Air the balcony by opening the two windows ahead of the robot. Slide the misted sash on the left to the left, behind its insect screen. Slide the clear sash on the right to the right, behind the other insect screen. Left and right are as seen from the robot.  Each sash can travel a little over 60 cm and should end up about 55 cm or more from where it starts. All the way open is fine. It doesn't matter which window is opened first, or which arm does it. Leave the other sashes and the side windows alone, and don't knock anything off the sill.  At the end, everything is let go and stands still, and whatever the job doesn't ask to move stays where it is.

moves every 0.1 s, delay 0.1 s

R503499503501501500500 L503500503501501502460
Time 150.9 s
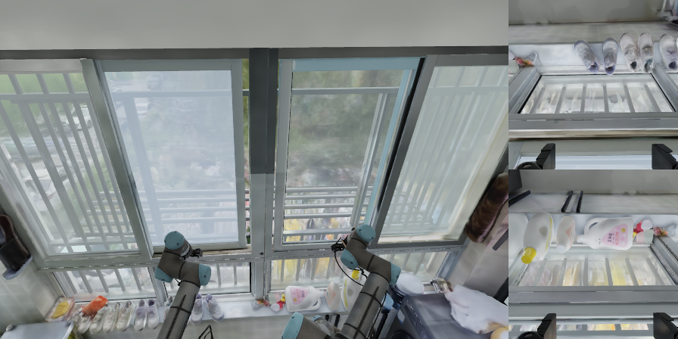C530 R615765496495587549400499491087 L413763483498587549400501495087

R507499505503501499500 L507499506503503504460
R516498512507503499500 L516498513506506509460
R525497518510505498500 L524497520509510513490
R536495527515507497500 L536495529513514519460
R545493533518509496500 L545494536516518524460
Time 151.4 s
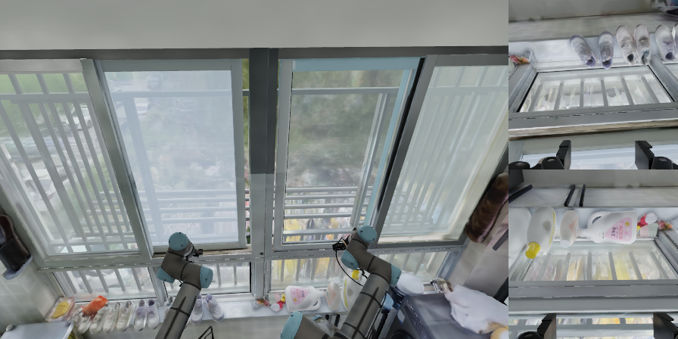C530 R618764498497585553400500494087 L416763485495585553400494500054

R555491540522511496500 L555492544520521529460
R562490545525512495500 L562491549523524533460
R570490550528514495500 L570489555526527536460
R575489554530514494500 L576488558528529539469
R578488556532515494500 L580488561529531541485
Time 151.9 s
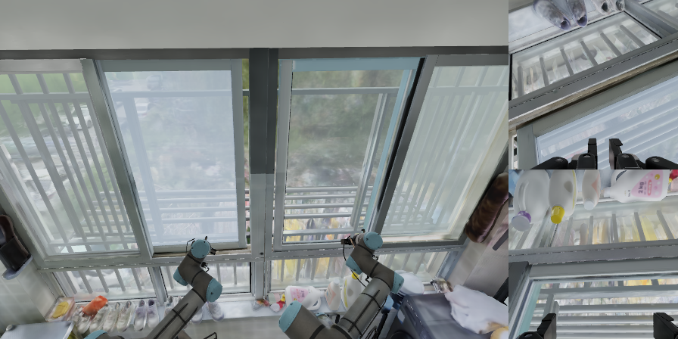C530 R635762510508570571400505506087 L432761499486569571409463517011

R580487557533516494500 L583489562529532543493
R581487557533516494500 L584489561530532544494
R580487557533516494500 L583490561530531544500
R578488555532515494500 L580490558529530543500
R575489553531515494500 L579491558529530543500
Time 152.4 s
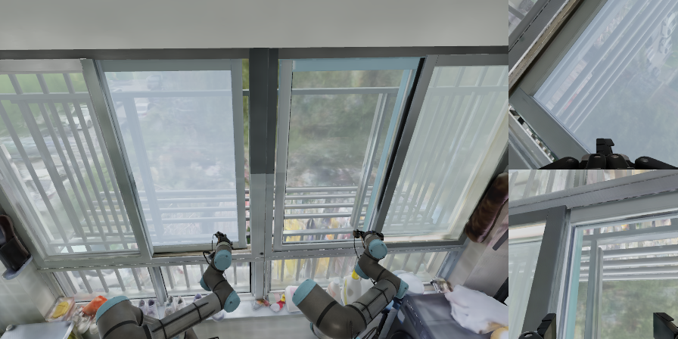C530 R659758528525542587403507524087 L457757517491538592440424525000

R570490550529514494500 L576491557529529541500
R565490547528513494500 L574492555528528540500
R557491541524511495500 L566492550526525536500
R550492536522510496500 L558493544524522532500
R538494528517507497500 L544494534519517525500
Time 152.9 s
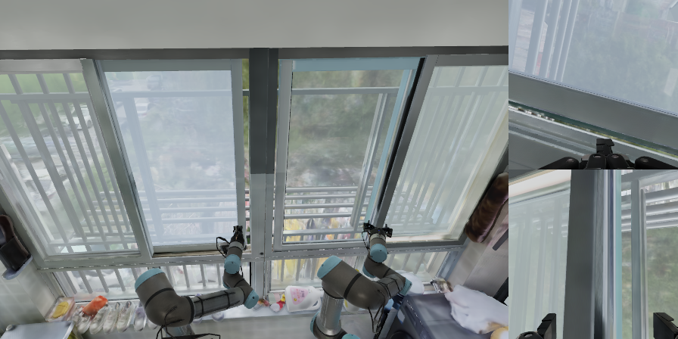C530 R681755542540513591408504540087 L479755533509512599480403514000

R529495521513506498500 L533496525514512518500
R518497514508504499500 L521497516509508512500
R511498508505502499500 L512498509505504507500
R506499505 L506499505503502504500
R503499503 L503499503
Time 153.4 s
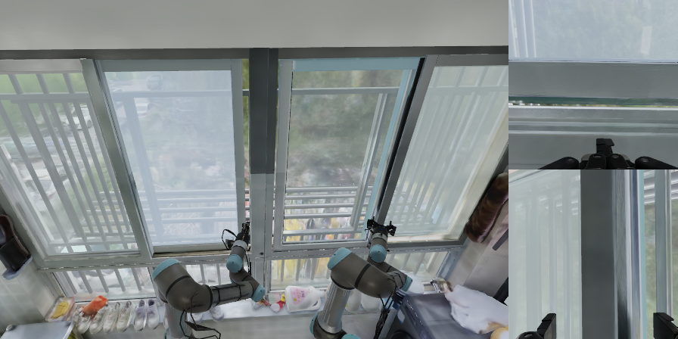C530 R689754548545501589411500545087 L488753540520501598499400501000

R501499502 L502499502
hold
hold
hold
hold
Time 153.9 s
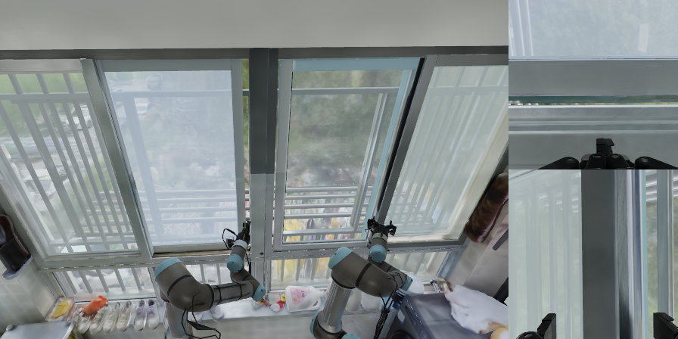C530 R690753549545500589411500545087 L489753540520500598501400500000

hold
R501500504 L499500504
R503500508 L498500508
R507500519 L496501521
R510501529 L494501532
R512501534 L494501542
R513501537 L493501549
R513501534 L496501550
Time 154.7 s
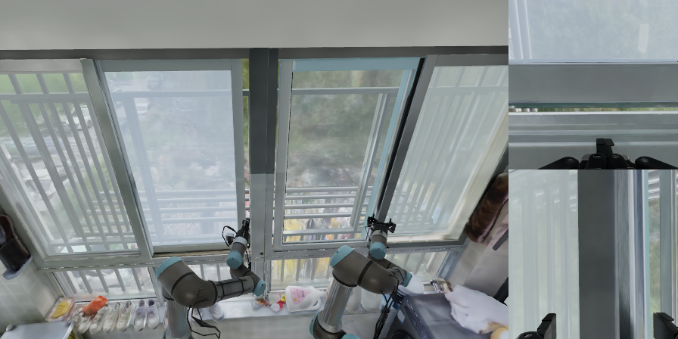C530 R692753555545500589411500545087 L488753547520500598501400500000

R512501530 L499500548
R512501524 L501500542
R512501520 L502500536
R511501515 L501501531
R511501510 L500501527
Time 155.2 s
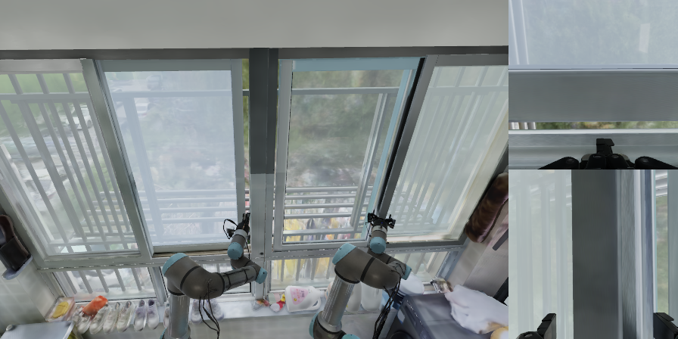C530 R696753563545500589411500545087 L488753561520500598501400500000

R511501506 L497501521
R511501504 L493501517
R511501502 L490501511
R512501501 L487501507
R513501501 L482501504
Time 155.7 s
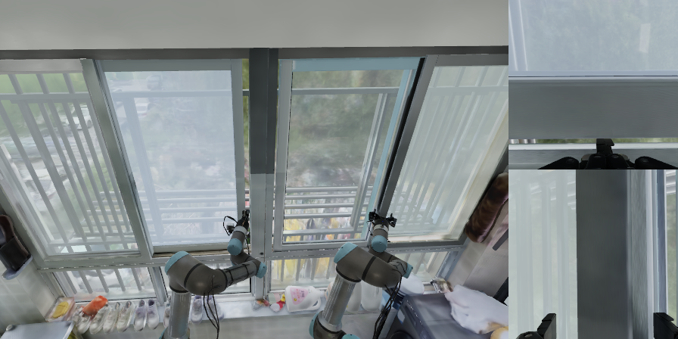C530 R698753565545500589411500545088 L487753567520500598501400500000

R515501500 L477500502
R516501500 L461500502499498500500
R515501500 L448500502499497500500
R512501500 L431500500500495499500
R509501500 L416500500500494499500
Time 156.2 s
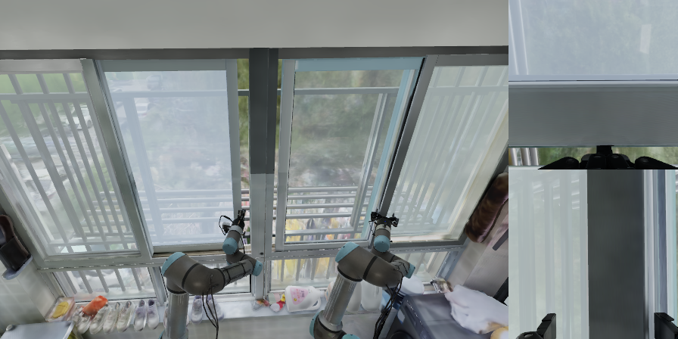C530 R702753566545500589411500545088 L479753568520500598501400500000

R502501498 L403500497500493499500
R495501496 L394500495500493500500
R487501489 L390500493500492500500
R479501483 L388500492500492500500
R469499471500499500500 L387500491500492500500
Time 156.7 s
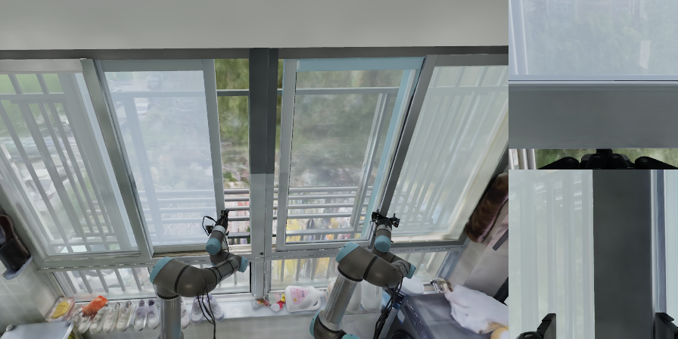C530 R702754565545500589411500545088 L451753568514500599500400500000

R461499462 L387499491500491500500
R450499459500497500500 L386499491500491500500
R443500459 L386499491500490500500
R430500467500497500500 L386499491500490500500
R420500475500496500500 L387500491500490500500
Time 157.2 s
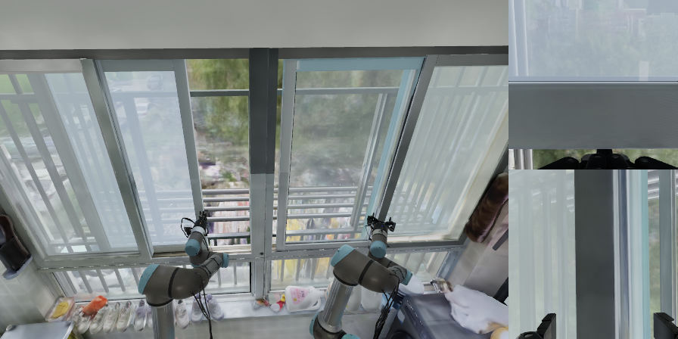C530 R690753555544500590410500544088 L418753566505500600500400500000

R405500483500496500500 L387500491500490500500
R394500487500495500500 L387500491500489500500
R385500489500495500500 L386500491500489500500
R380500490500494500500 L386500491500488500500
R377500490500493500500 L388500491500488500500
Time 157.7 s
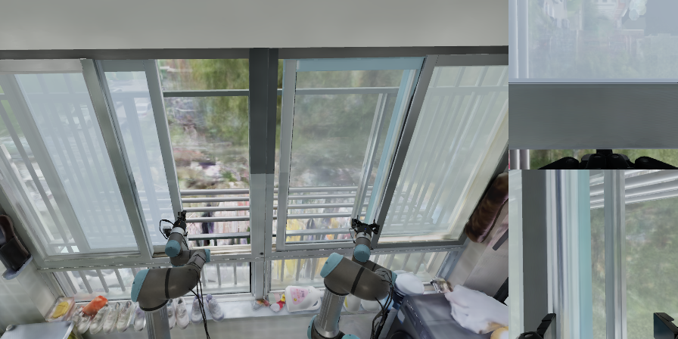C530 R662753551540500592408500540088 L384753565495500600500400500000

R375500490500493500500 L391501491500488500500
R374500490500492500500 L400501492500489500500
R374500490500492500500 L408501493500489500500
R374500490500492500500 L423501494500491500500
R374501490500492500500 L434501494499492500500
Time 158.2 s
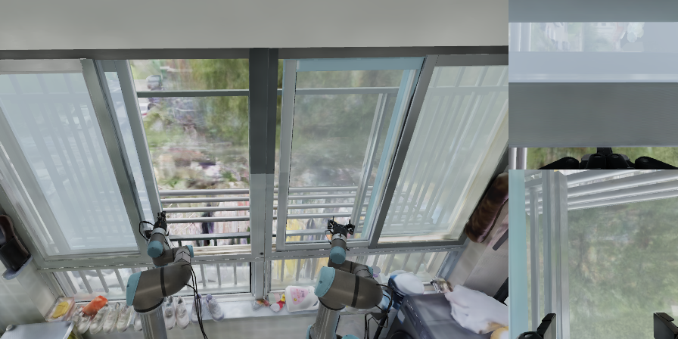C530 R625753549533500594406500533088 L353753563483500599500400500000

R374501490500491500500 L451501496499494500500
R374500491500491500500 L464501497499496500500
R374500491500490500500 L480501496500497500500
R374500491500489500500 L493501495
R378500491500489500500 L503501489
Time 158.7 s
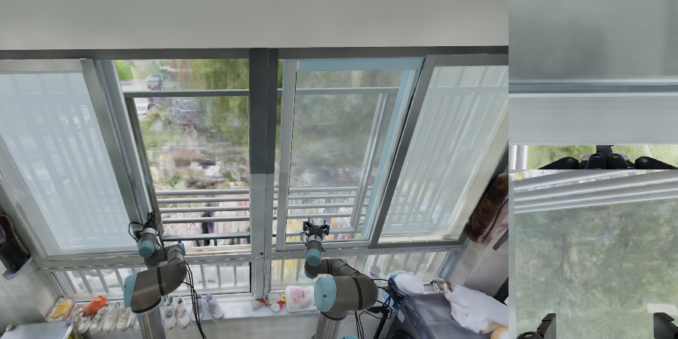C530 R587753548524500597403500524088 L339753562478500598500400500000

R383501492500489500500 L509500482
R394501492500490500500 L514500468
R404501493500491500500 L520499457
R420501494500493500500 L522499447500500500540
R433500495500494500500 L524499441500500500540
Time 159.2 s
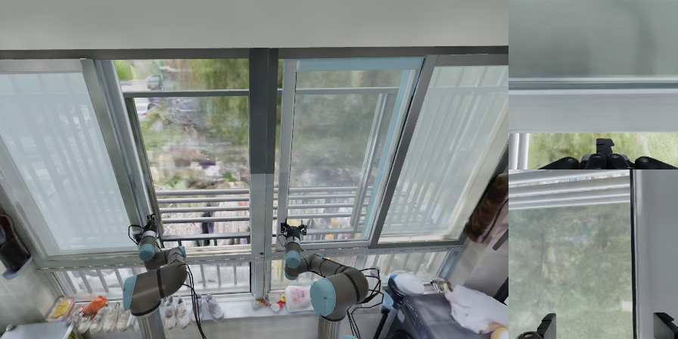C530 R554753546514500599401500514088 L342754555477500597500400500000

R450500496500495500500 L523500444500500500540
R463500497500496500500 L521500448500500500540
R476500498 L516500459500500500540
R486500498 L512500469500500500540
R492501499 L508500480500500500540
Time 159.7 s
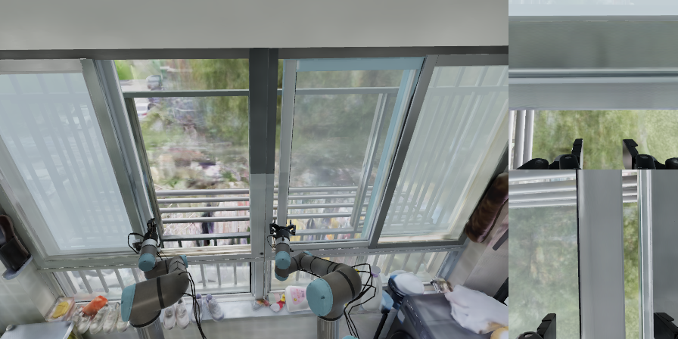C530 R539753546509500600400500509088 L348753540477500597500400500040

R496501499 L505500488500500500540
R498501499 L503500493500500500540
L501500496500500500530
L501500498500500500515
L500500499500500500507
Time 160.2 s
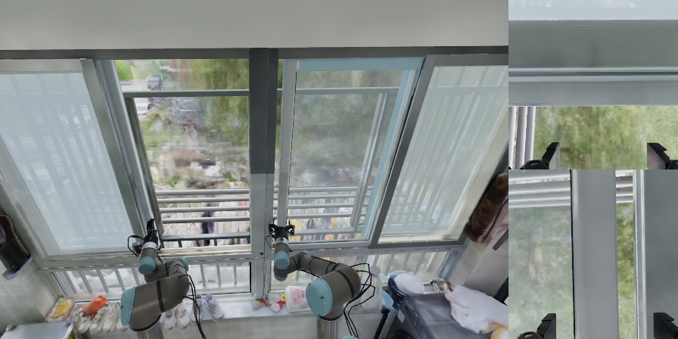C530 R538753546508500600400500508088 L349753536477500597500400500081

L500499500500500500505
hold
hold
hold
hold
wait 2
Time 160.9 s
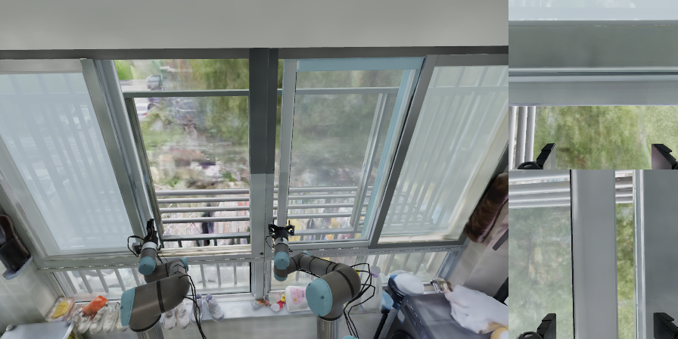C530 R538754546508500600400500508088 L349753535477500597500400500087

hold
R502499504
R504499508
R509500519
R514500529
R514501533
R513501534
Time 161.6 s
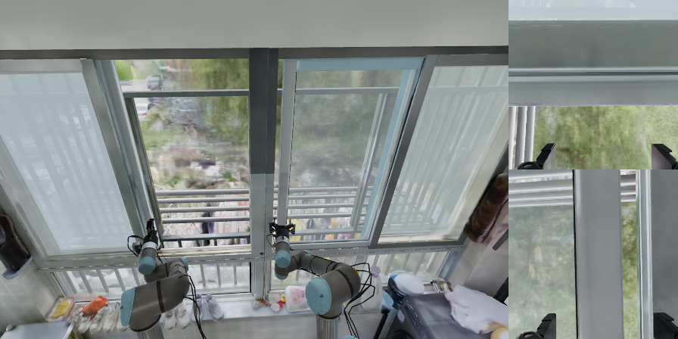C530 R540753549508500600400500508088 L349753536477500597500400500087

R509501532
R506501530
R504501528
R503501526
R506501521
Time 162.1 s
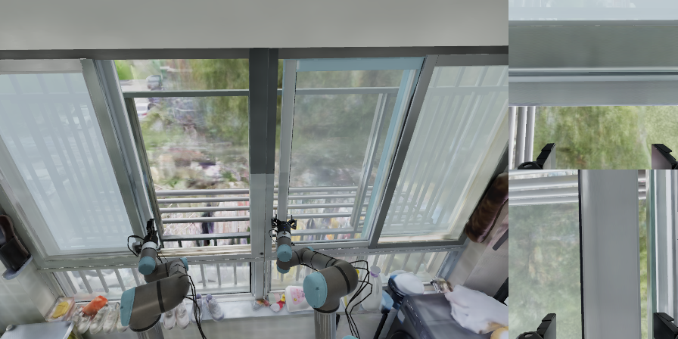C530 R542753558508500600400500508088 L349753536477500597500400500087

R509501516
R512501511
R515501508
R523501506
R532501505500501500500
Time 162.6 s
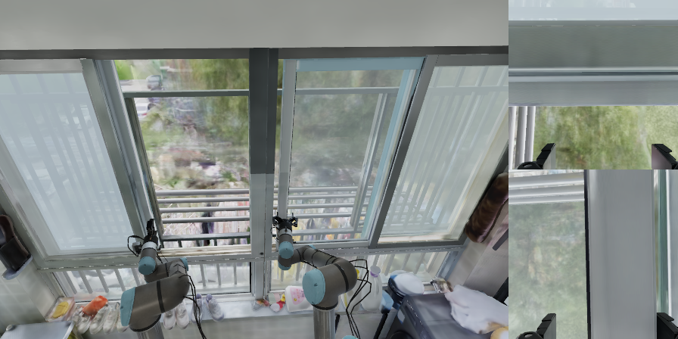C530 R545753562508500600400500508088 L349753536477500597500400500087

R551501505500504500500
R565501505500506500500
R582501505500508500500
R596501505500510500500
R605501504500511500500
